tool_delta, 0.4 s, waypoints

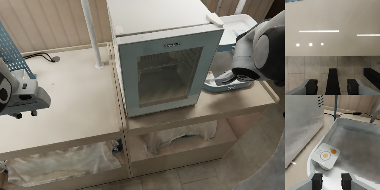R 417 703 692, -34 73 59, 84 -5 54, 25. L -419 582 374, 0 100 0, 98 0 21, 39. Camera 833, 0 78 62, 100 0 0

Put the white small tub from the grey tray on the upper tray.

R505490515496506510501 L500500500500500500501
